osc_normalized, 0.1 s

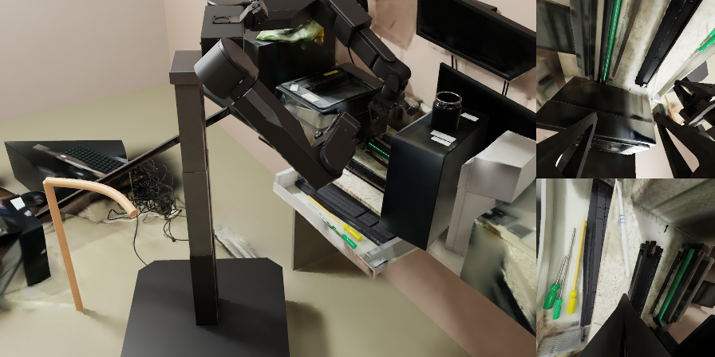R 495 47 74, 21 35 -91, 60 69 40, 0. L 613 126 211, -18 28 -94, -65 -76 -10, 84. Base. Camera 174 -1616 1154, 3 82 -56, 100 -4 0

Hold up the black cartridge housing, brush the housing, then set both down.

[-0.017, 0.041, -0.034, -0.075, 0.020, 0.008, 0.44, 0.000, 0.000, 0.000, 0.000, 0.000, 0.000, -0.69, 0.000, 0.000, -0.001]
